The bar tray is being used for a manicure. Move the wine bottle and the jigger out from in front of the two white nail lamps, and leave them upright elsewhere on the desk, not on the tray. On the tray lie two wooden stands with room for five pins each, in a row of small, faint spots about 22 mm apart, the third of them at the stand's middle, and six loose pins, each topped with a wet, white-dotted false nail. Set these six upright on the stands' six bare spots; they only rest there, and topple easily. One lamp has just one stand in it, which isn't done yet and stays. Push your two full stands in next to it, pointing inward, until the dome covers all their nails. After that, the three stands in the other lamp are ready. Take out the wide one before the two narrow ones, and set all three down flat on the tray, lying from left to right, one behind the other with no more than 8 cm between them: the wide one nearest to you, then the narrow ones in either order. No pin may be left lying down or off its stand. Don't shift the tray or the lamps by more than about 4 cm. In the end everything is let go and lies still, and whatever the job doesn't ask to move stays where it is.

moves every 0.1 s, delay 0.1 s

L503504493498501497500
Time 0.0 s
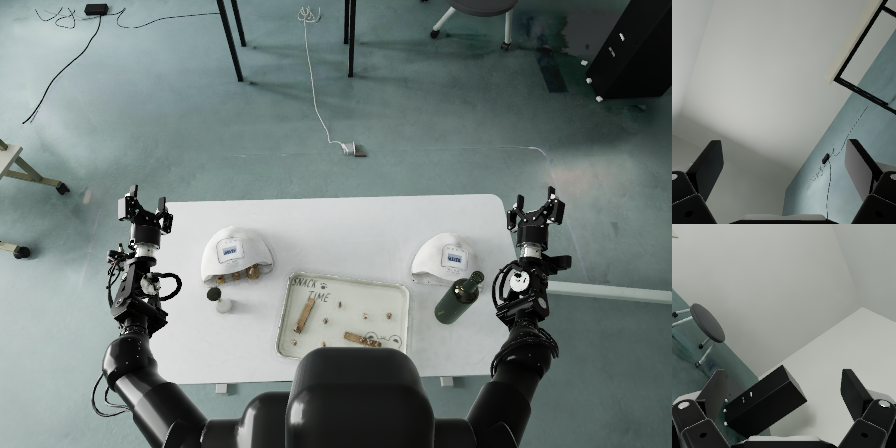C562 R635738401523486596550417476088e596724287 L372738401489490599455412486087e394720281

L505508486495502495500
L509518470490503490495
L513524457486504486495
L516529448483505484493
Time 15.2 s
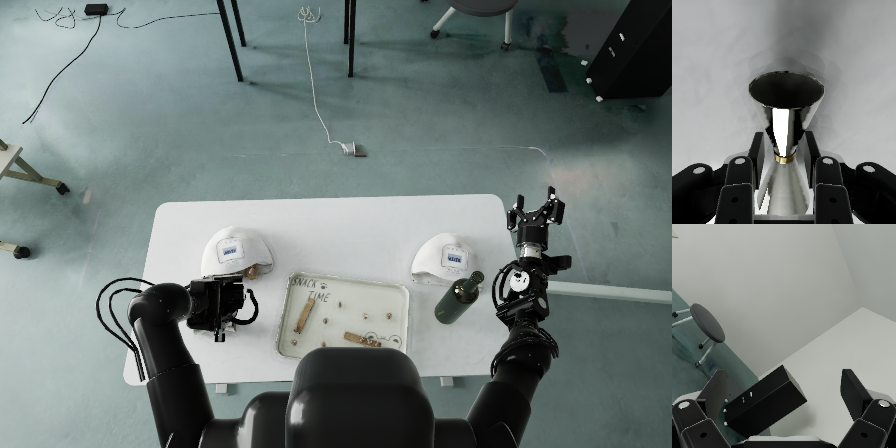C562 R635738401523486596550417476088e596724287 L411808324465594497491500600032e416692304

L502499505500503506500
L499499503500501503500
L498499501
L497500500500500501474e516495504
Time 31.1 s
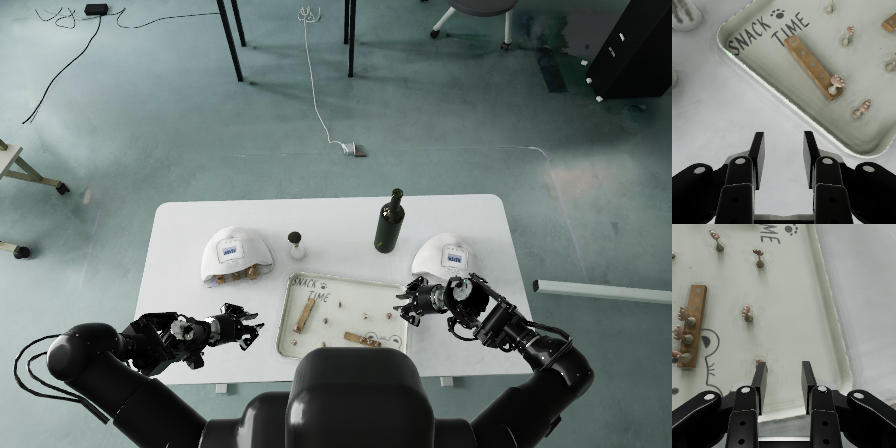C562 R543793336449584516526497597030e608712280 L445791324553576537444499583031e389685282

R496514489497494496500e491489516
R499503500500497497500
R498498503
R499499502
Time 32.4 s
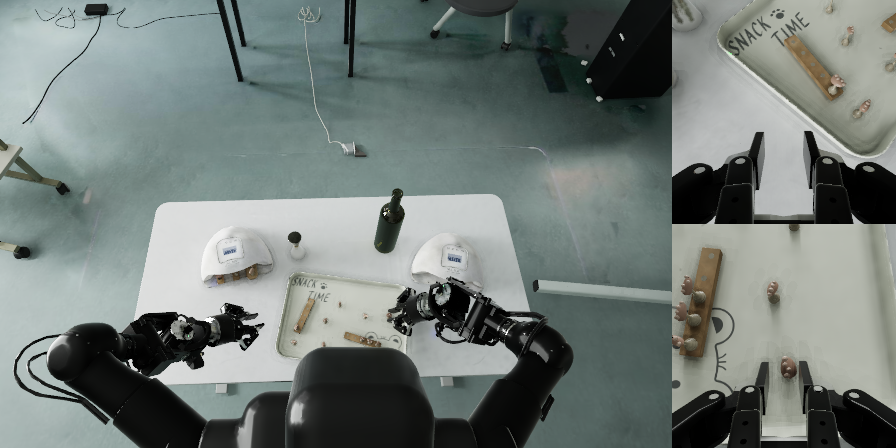C562 R538806333454588509518499598026e601712288 L445791324553576537444499583031e389685282

R494508501
R498505500500500500491
R499502500500500500491e497495505
R500501500500500500484e497492506
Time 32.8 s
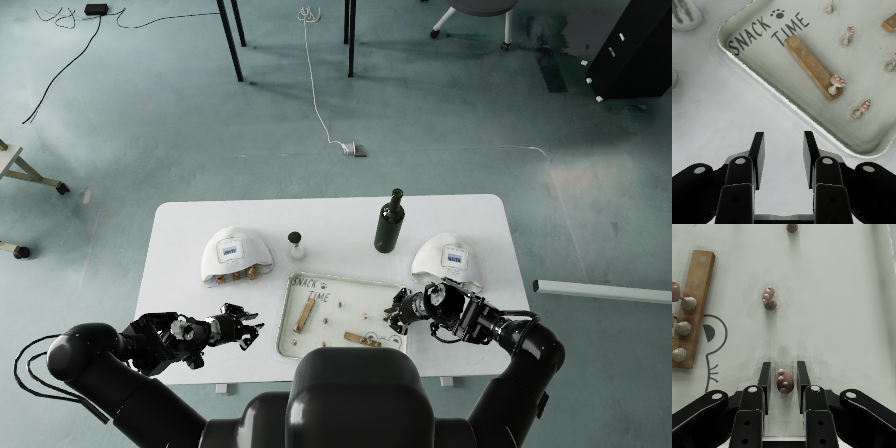C562 R537808332453588509518500598021e599714289 L445791324553576537444499583031e389685282

R500499503501500500488
R500499503501500500494
R500500501
hold
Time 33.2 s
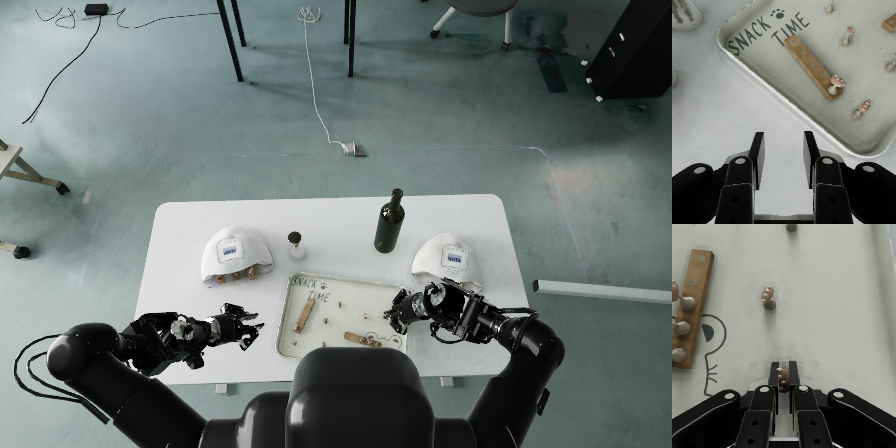C562 R537808333453588509518499598010e598712290 L445791324553576537444499583031e389685282

hold
hold
hold
hold
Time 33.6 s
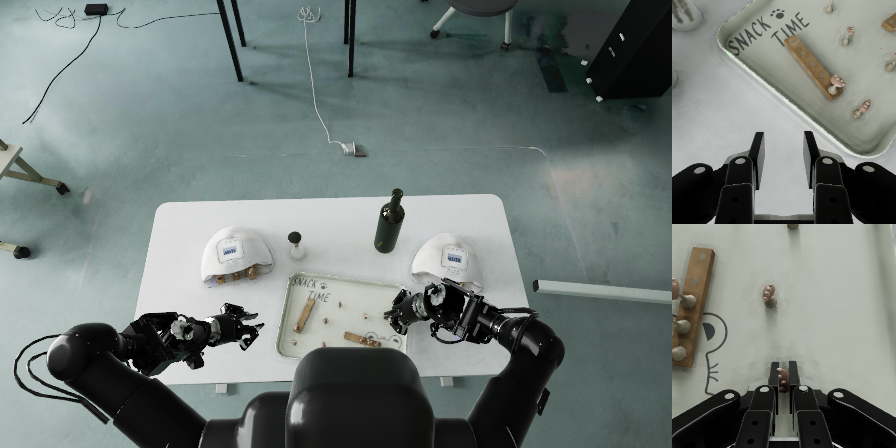C562 R537808333454588509518500598010e598712291 L445791324553576537444499583031e389685282

R499493500
R500486500
R497475498
R493468496500501500500
R478475487501503500500
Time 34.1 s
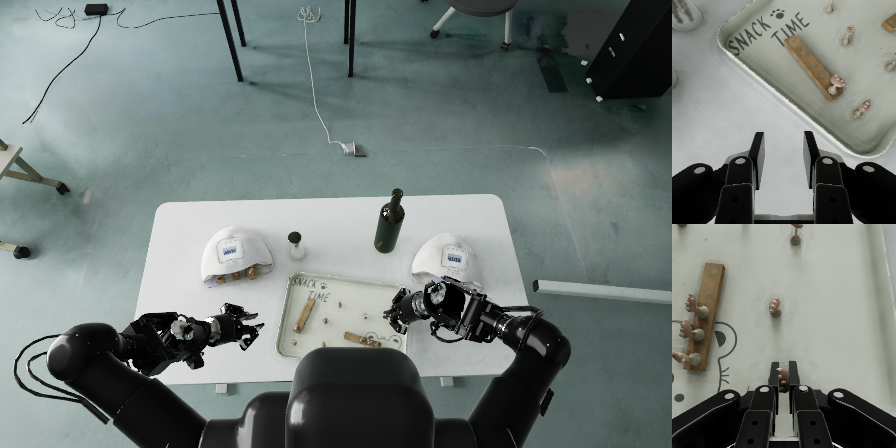C562 R535801332454588509518500598010e600709290 L445791324553576537444499583031e389685282

R468487479501505500500e498495503
R460495469499505501500e492503507
R458498469500504500500
R462500473500502500500
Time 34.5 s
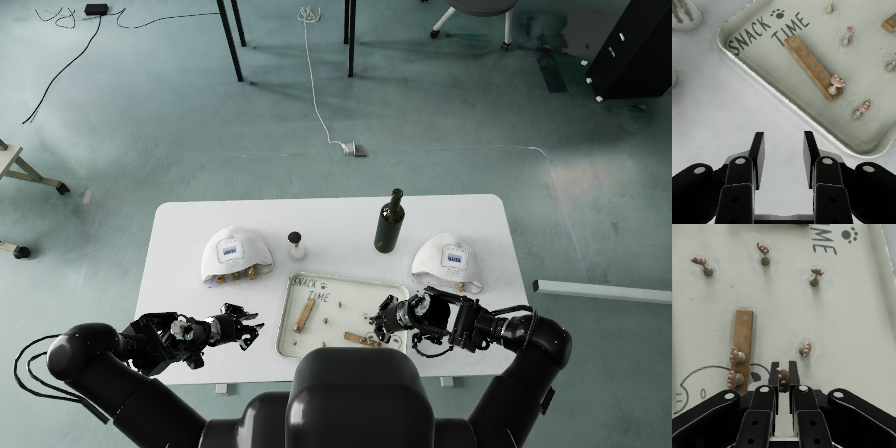C562 R523796324455588514527498596010e599707291 L445791324553576537444499583031e389685282

R468503475498502500500
R481507485e486503509
R490510491e489495510
R498505501
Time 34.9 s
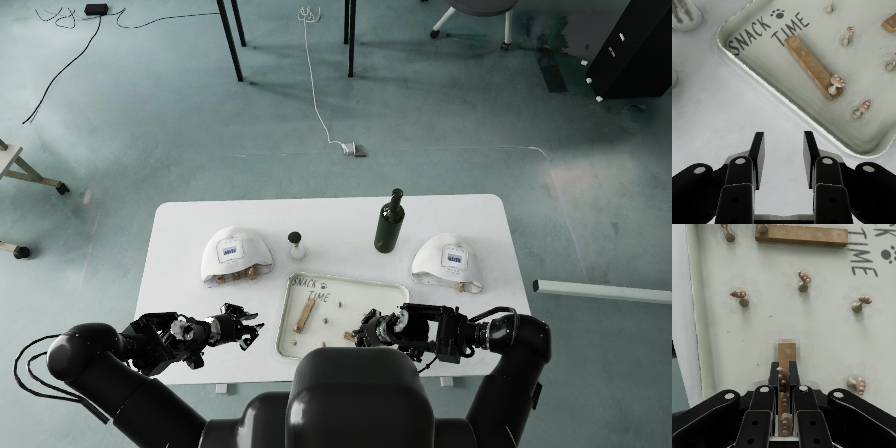C562 R513798316455588514530500595010e594712294 L445791324553576537444499583031e389685282

hold
hold
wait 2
R500504500
R500509500
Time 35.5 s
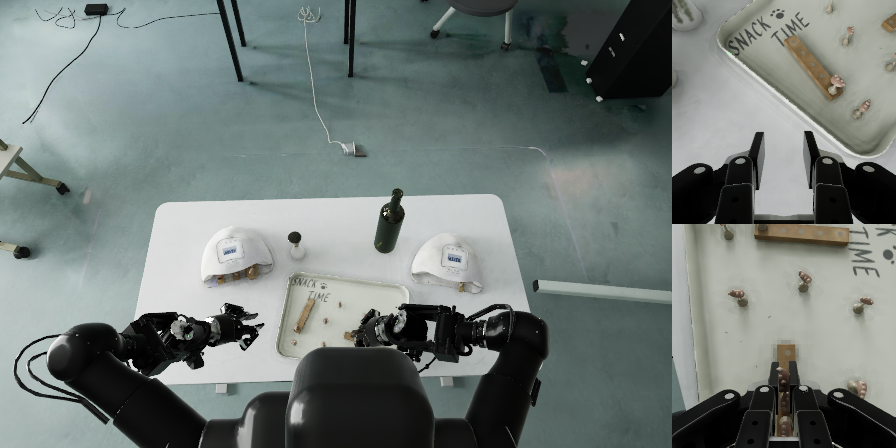C562 R512799317455588514530500595010e592711295 L445791324553576537444499583031e389685282

R501514499
R500516498e492499505
R500513498e492496506
R499507502
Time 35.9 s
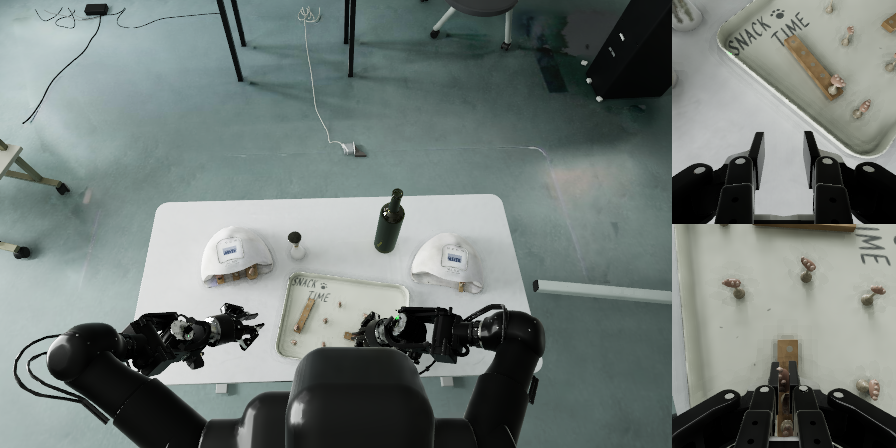C562 R512805316455588514530500595010e591712296 L445791324553576537444499583031e389685282

R499503502
hold
R500501498500500500516
R500501498500500500516e497494504
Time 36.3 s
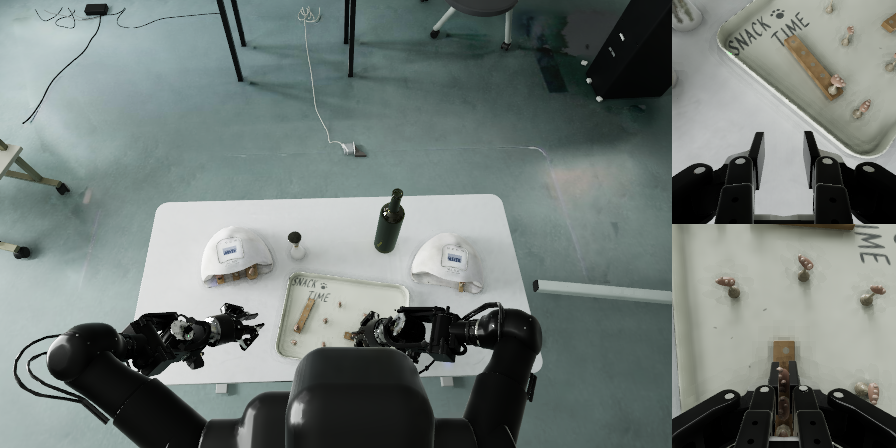C562 R512806317456588514530499595012e589712297 L445791324553576537444499583031e389685282

R500501499500500500511e497494504
R499499502
hold
R501501499
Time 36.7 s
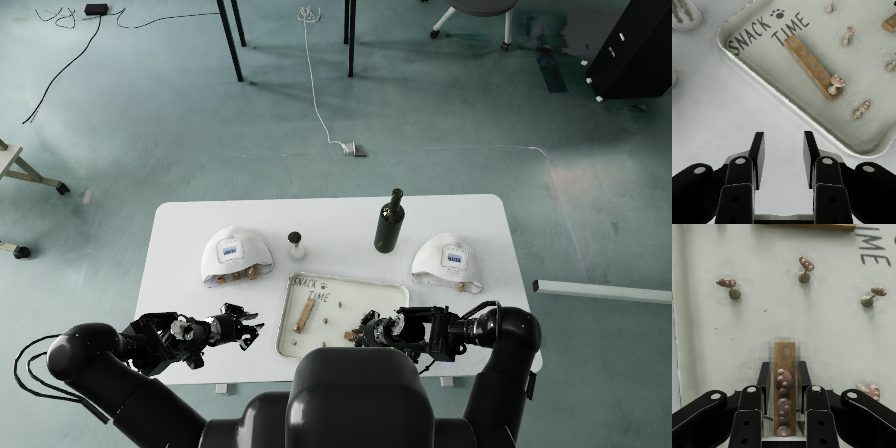C562 R512806317455588515530499595024e589711298 L445791324553576537444499583031e389685282

hold
hold
hold
hold
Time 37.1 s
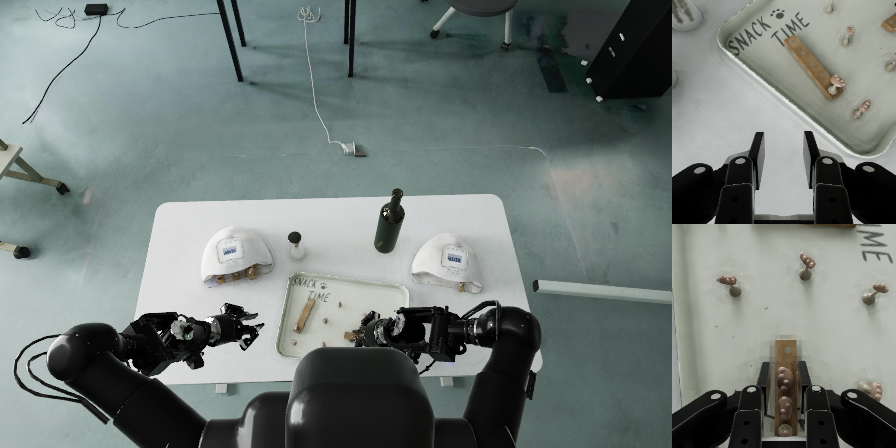C562 R512806317456588514530500595024e589711298 L445791324553576537444499583031e389685282

hold
R505491498
R510482497
R519475506500499500500
R523473514501497500500
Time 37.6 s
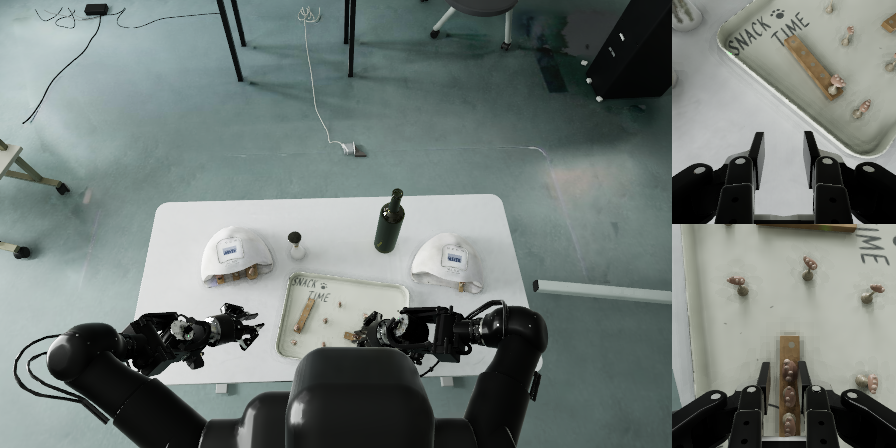C562 R515800316455588512528501596024e591706297 L445791324553576537444499583031e389685282

R525486532501495500500
R523500544501492500500e494486506
R518505540502495499500
R510503526501497499500
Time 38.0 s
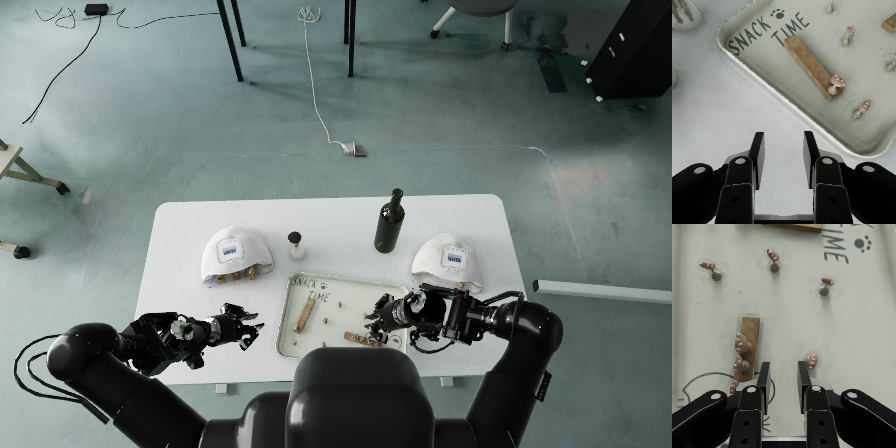C562 R523797327453588509521500598024e593700297 L445791324553576537444499583031e389685282

R503502510
R502501504
hold
hold
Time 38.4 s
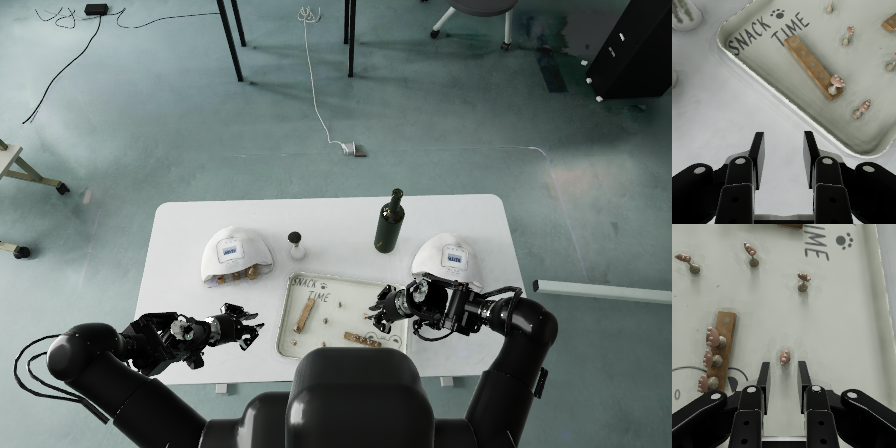C562 R525798332454588509519500598024e591700298 L445791324553576537444499583031e389685282

hold
R499503500
R497507501
R494513501
R492517501
R491518500
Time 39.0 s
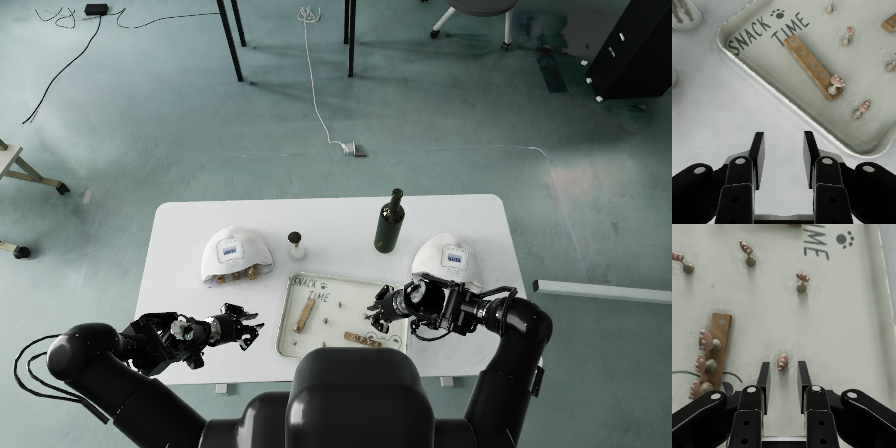C562 R523802333454588509519500598024e589703299 L445791324553576537444499583031e389685282

R491518499
R493514499
R495509499
R498505500500500500493
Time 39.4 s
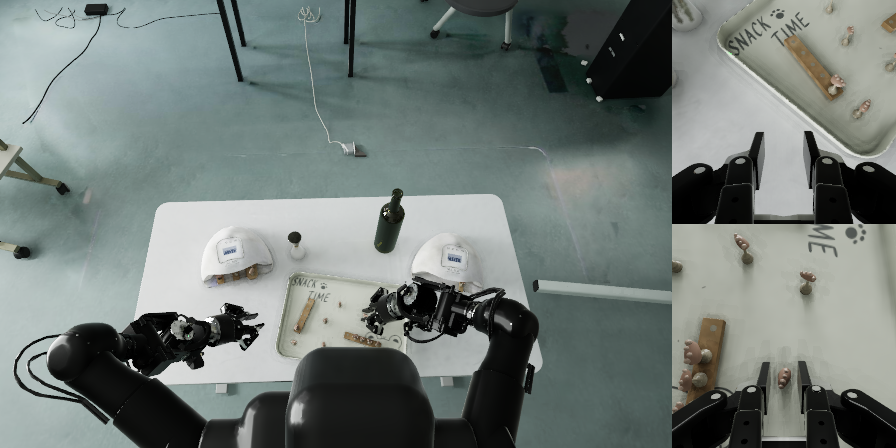C562 R520807333454588509518500598024e586707300 L445791324553576537444499583031e389685282

R499502500500500500493
R500501500500500500484
R500501500500500500488
R500501500500500500494
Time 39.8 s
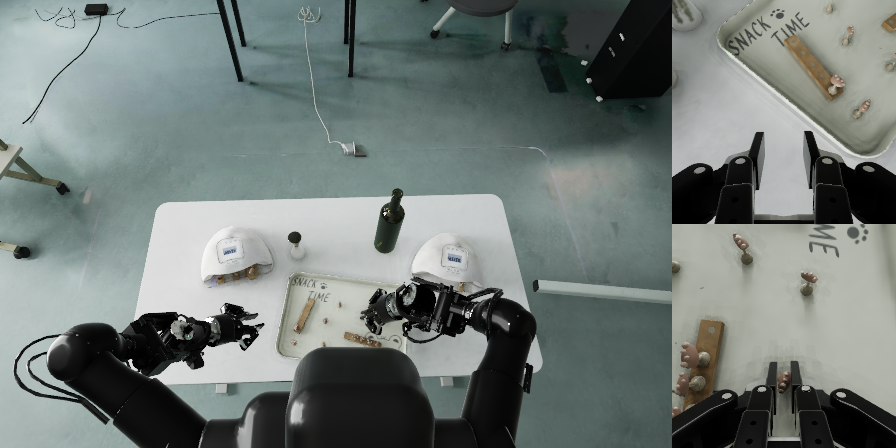C562 R520808333453588509518500598009e585708301 L445791324553576537444499583031e389685282

hold
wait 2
R500494499
R500487499
R497475498
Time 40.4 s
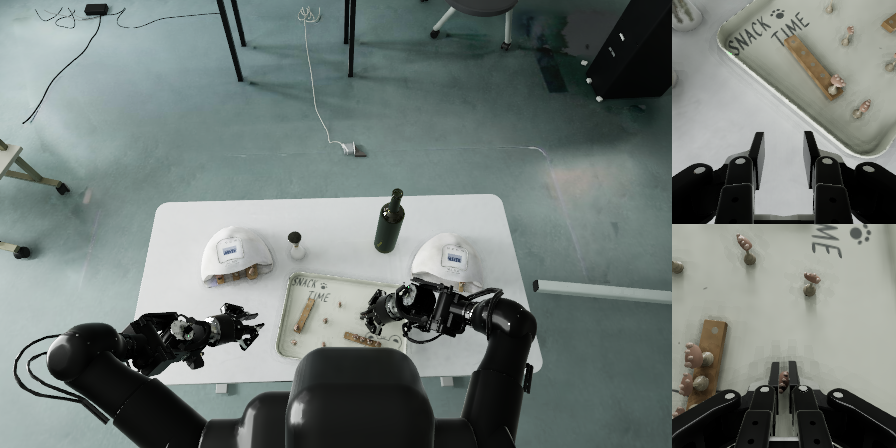C562 R519806332453588508518501598009e586706300 L445791324553576537444499583031e389685282

R494466496501502500500
R483473485501505500500
R474485475500508500500
R473495470499506501500
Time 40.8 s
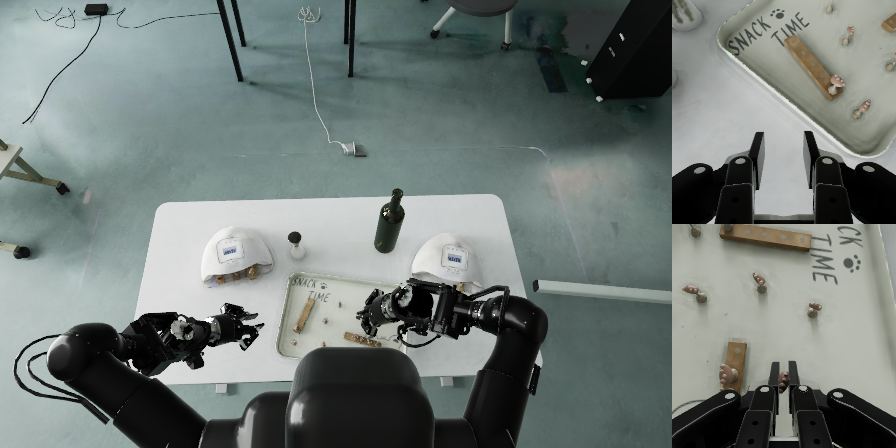C562 R515797328455588512524499597009e588702300 L445791324553576537444499583031e389685282

R476501472499504501500
R486507482
R492509490e490501505
R498506498e493496504
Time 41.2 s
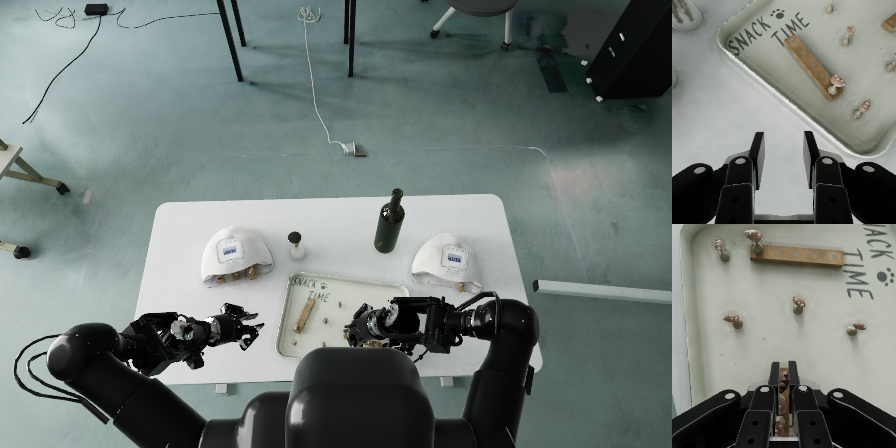C562 R507799319455588513530501595009e586706301 L445791324553576537444499583031e389685282

hold
R499498502
hold
hold
hold
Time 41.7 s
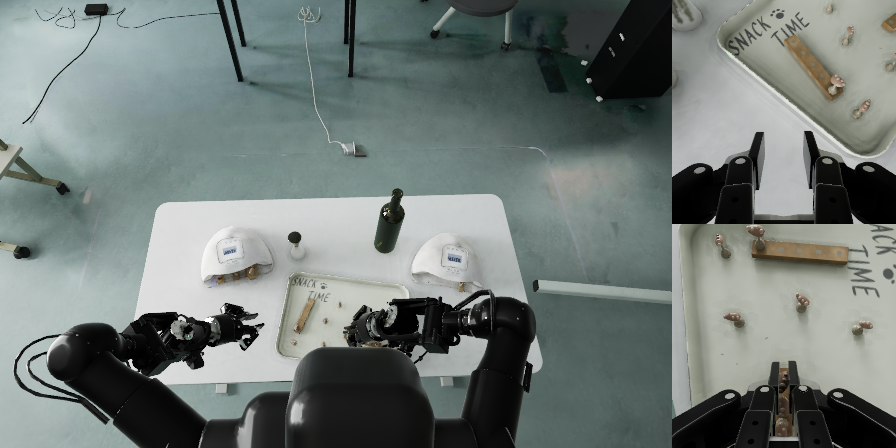C562 R507799319455588514529500596009e584705301 L445791324553576537444499583031e389685282

hold
R500504500
R500509500
R501514499
R500516498
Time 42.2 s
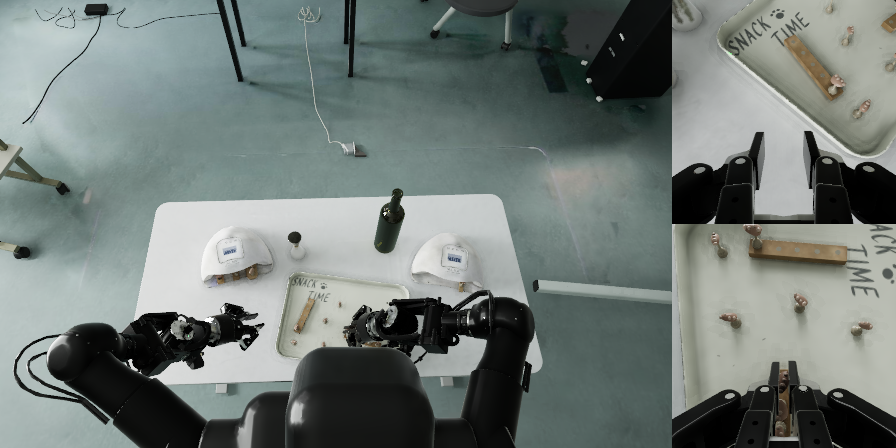C562 R507801320454588514529500596009e584706301 L445791324553576537444499583031e389685282

R500513498
R500510498
R500506499
R501503499e496497502
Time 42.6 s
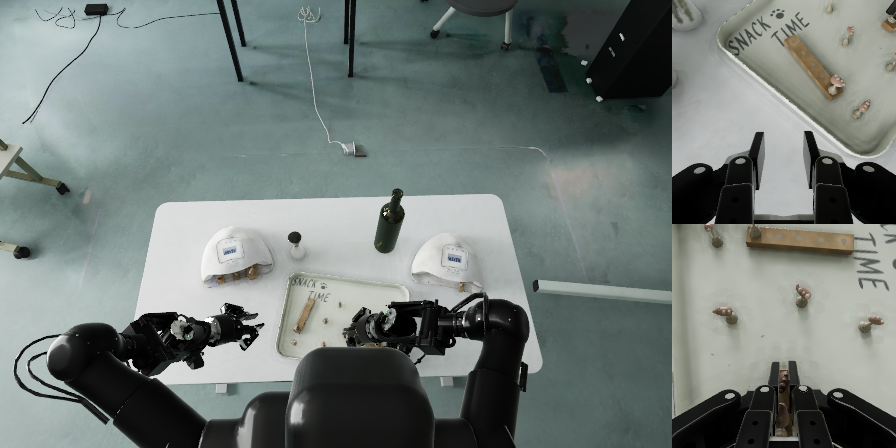C562 R506805320455588514530500596009e583709301 L445791324553576537444499583031e389685282

R501501499500501500517e496496502
R500500501501501499517
R500501499500500500511
hold
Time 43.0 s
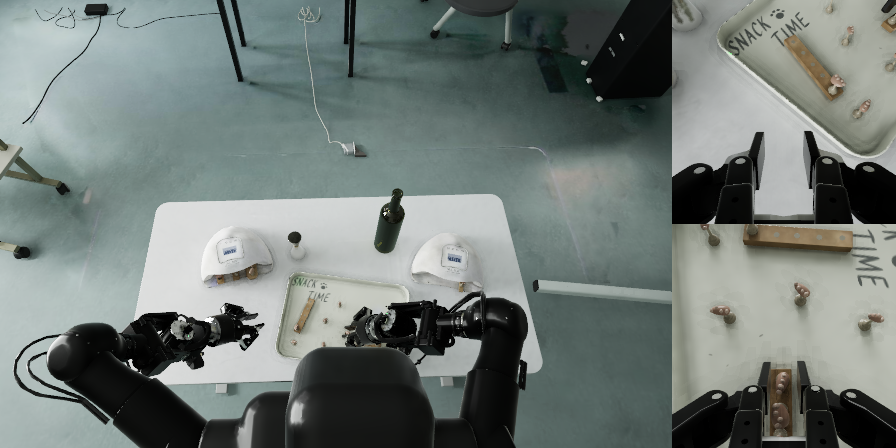C562 R506806320455588515530500595024e582708302 L445791324553576537444499583031e389685282

hold
hold
hold
hold
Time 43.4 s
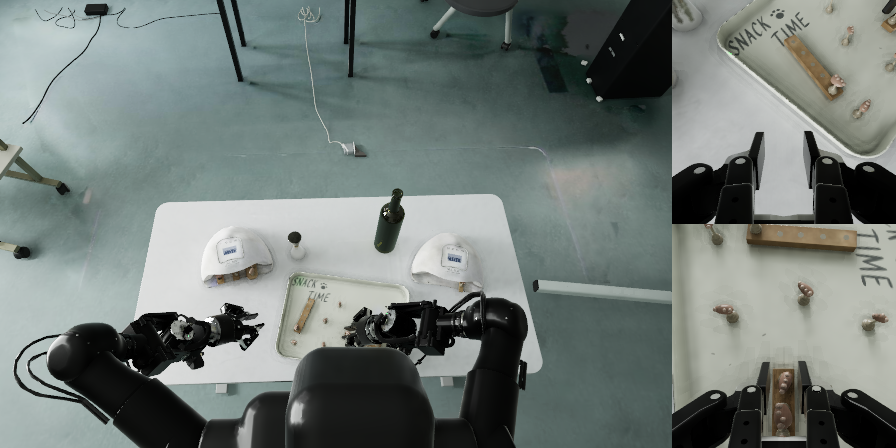C562 R506806319455588514530500595025e582708302 L445791324553576537444499583031e389685282

hold
R503493499 L507502496499497501500
R507486498 L514505492497495503500
R518475498 L531509480494492505500
R527467498501502501500 L543512472493488507500
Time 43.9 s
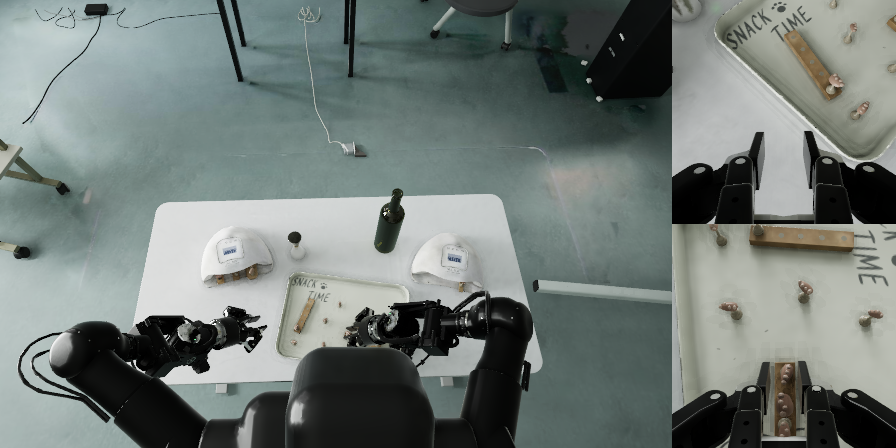C562 R509802318454588514530501595025e585705300 L448792323547579539438499578031e391687284

R546475503502506503500 L547513467492489506494
R560486508503509505500 L544514467491492505494
R570494509503512505500 L531510476493495503500
R571495508503513506500 L522507483496498502500
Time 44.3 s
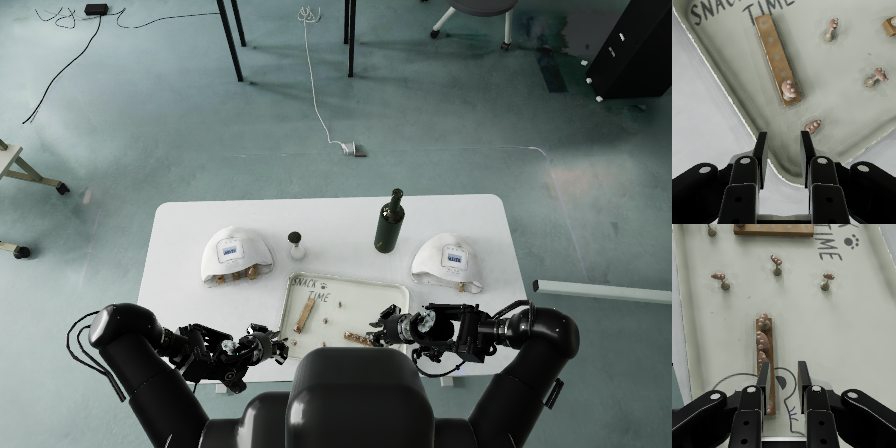C562 R530793320450584522539499592025e602696289 L464797312532587537425500566026e400694295

R571496508503513506500 L510504492
R571497509503513505500 L506501495
R561498507502511504500 L502500498
R551498505502509503500
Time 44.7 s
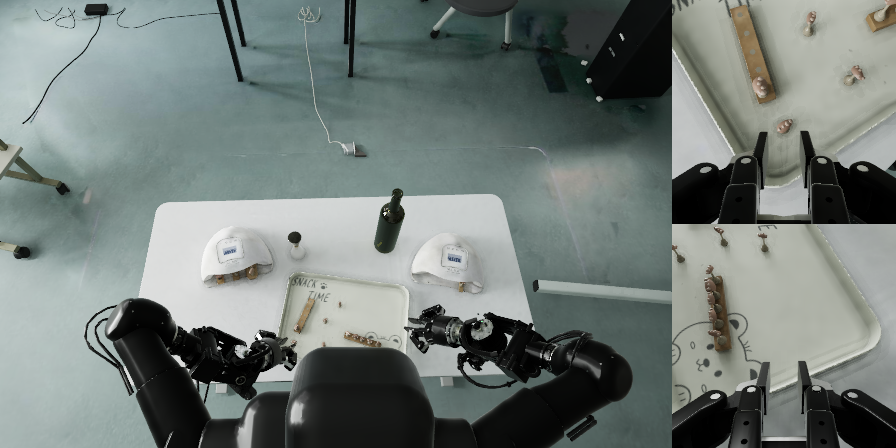C562 R553791322447578532552500586025e613692275 L466798310530588536424499565026e404697298

R533499503502506502505 Le508494506
R522500501501504501505 Le510493507
R509500500 L502499500
R504501500
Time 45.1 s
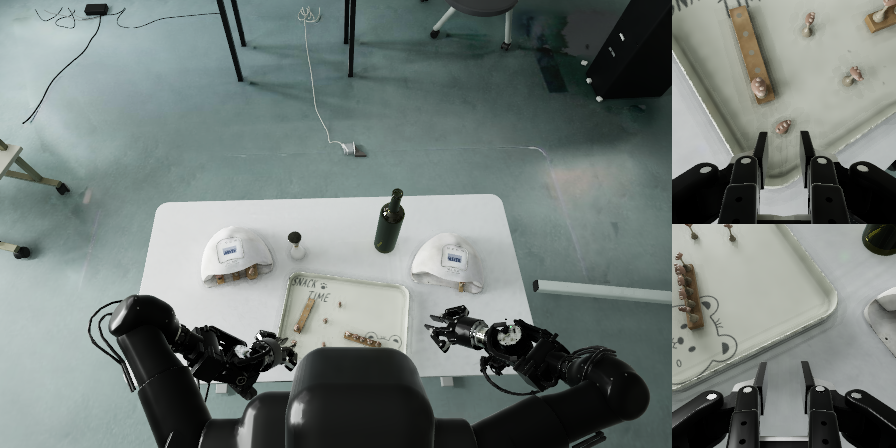C562 R565791323447576538558499581029e616690269 L467798310530588536424499565026e406696299

hold
hold
hold
hold
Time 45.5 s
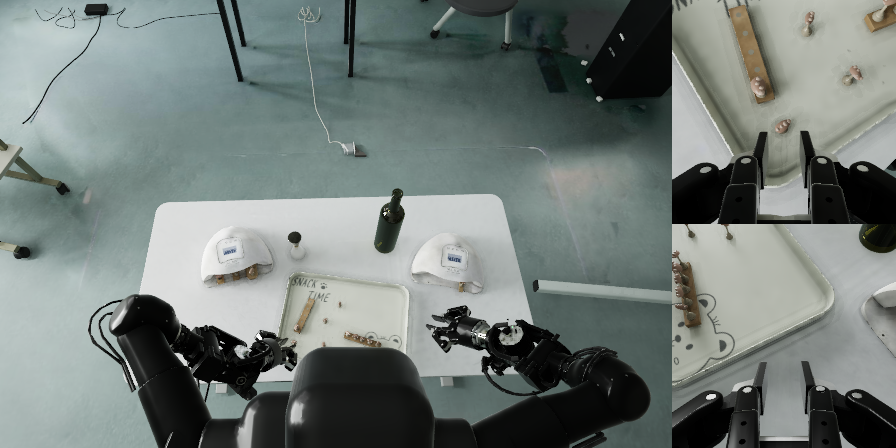C562 R566791323447576538558499581029e617690269 L467798310531588536424499565026e406695299

hold
hold
hold
L501504502
L502507503
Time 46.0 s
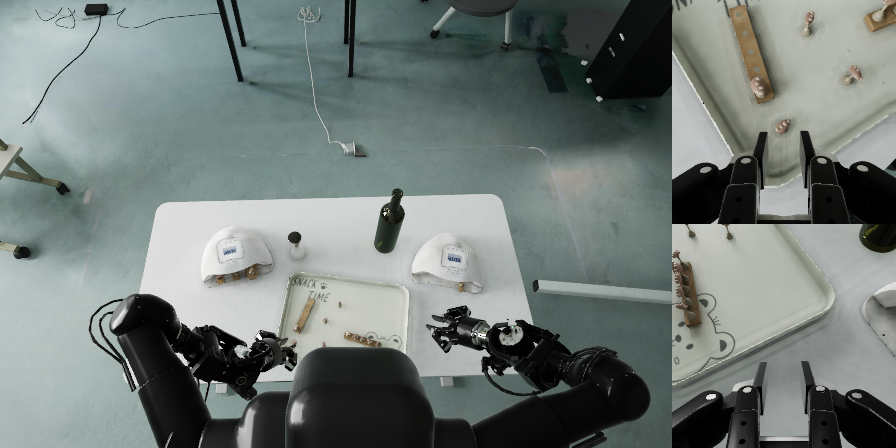C562 R566791323447576538558499581029e617690268 L467798310531588536424500565026e407696300

L503513505
L506516506
L506518507e516509509
L506517507e517508509
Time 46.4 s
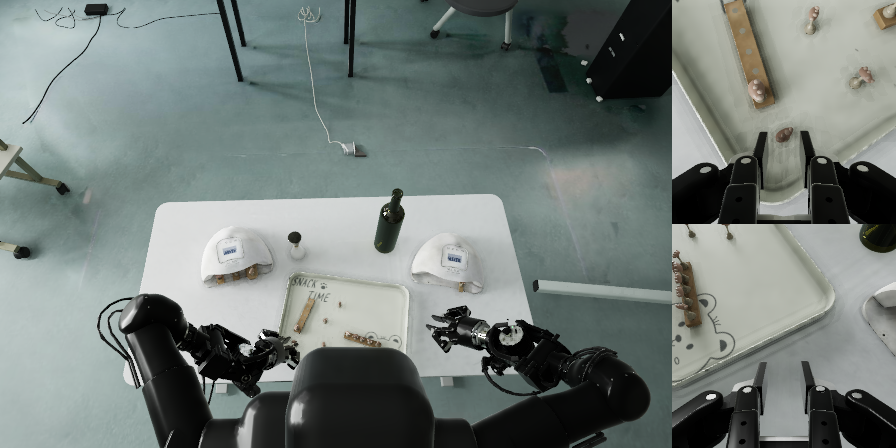C562 R566791323447576538558499581029e617690269 L468803312530588536424500565026e409699301

L505512506
L504508503
L501505501500500500491
L501502501500500500491
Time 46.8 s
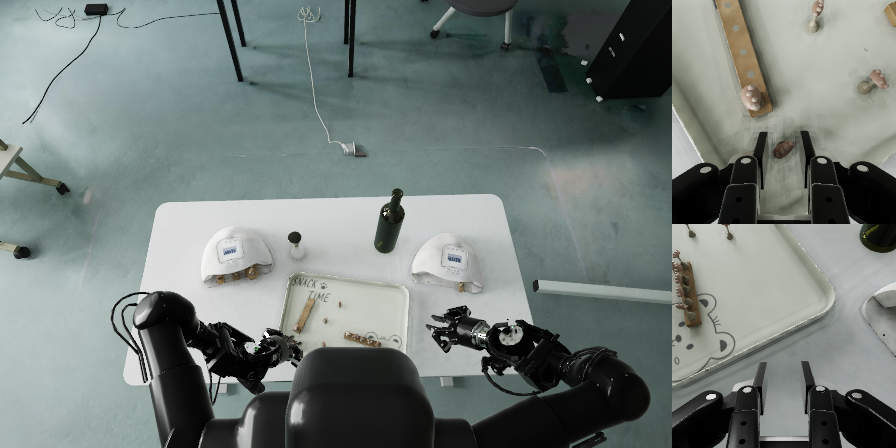C562 R565791323447576538558499581029e617690269 L470808314530588536424500565024e414701303

L500501501500500500484e508496504
L500500501500500500488e510495505
L501499502501501500494
hold
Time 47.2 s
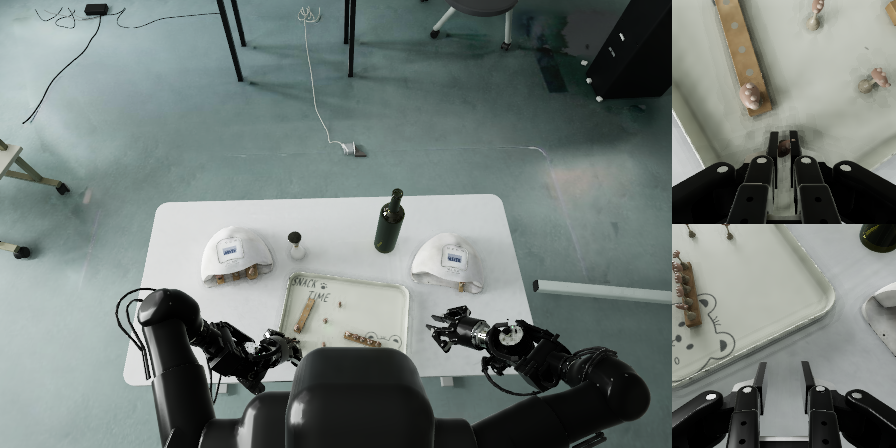C562 R565791323447576538558499581029e617690269 L470808313531588536424500565010e416701304

hold
hold
hold
hold
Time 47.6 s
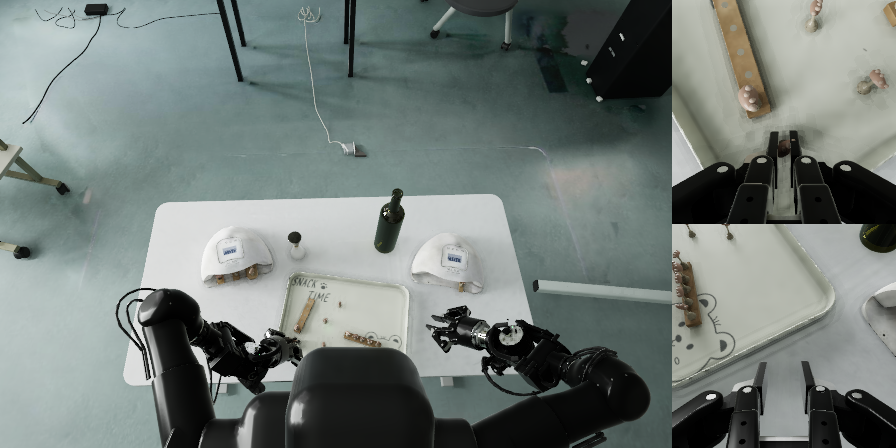C562 R565791323447576538558499581029e617690269 L470808314531588536424500565010e416701304

hold
hold
L500494500
L500488500
L501477504500499500500
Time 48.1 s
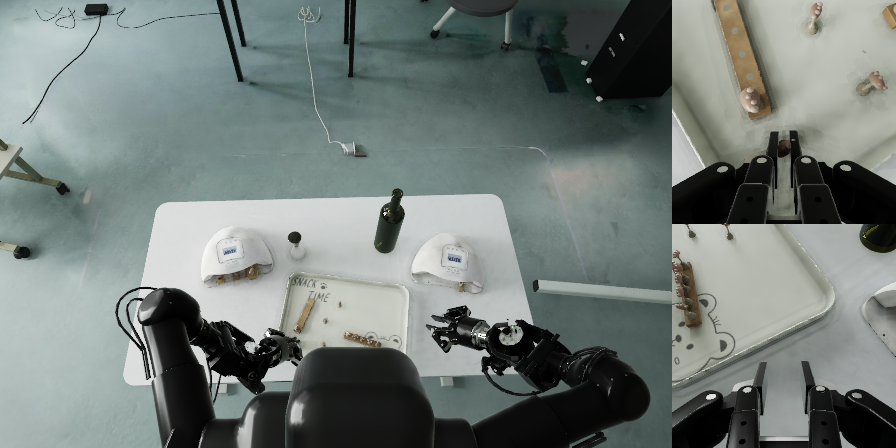C562 R565791323447576538558499581029e617690269 L470807314531588536425500566010e416699304

L502468510500497500500
L506474525501494500500e507473502
L509484536501491500500e515482505
L513493536502493499500
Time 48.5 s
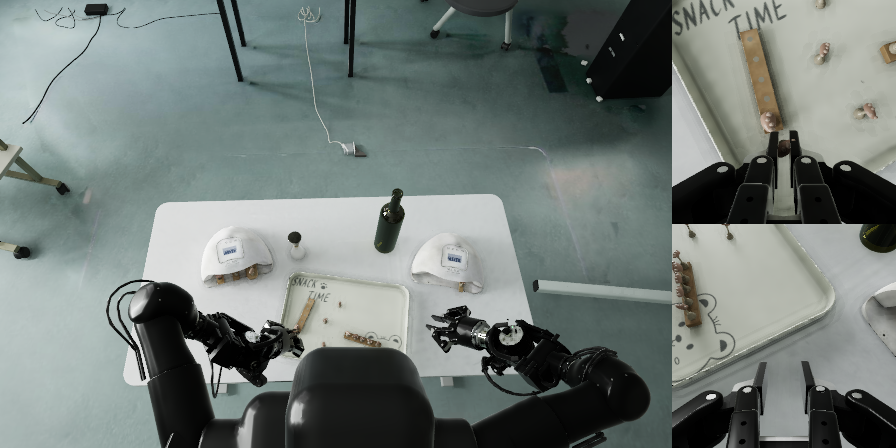C562 R565791323447576538558499581029e617690269 L472797322527589538419500558010e417691304

L511499529501495499500
L505506515500497500500
L503509506e512504504
L502507500e510502503
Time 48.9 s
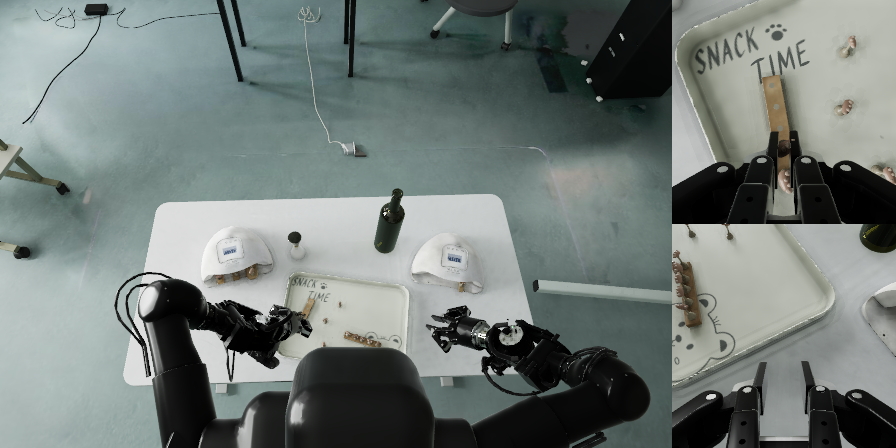C562 R565791323447576538558499581029e617690269 L474798330526588540416500554010e420690306

L502502500
hold
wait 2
L501504500
L501509500
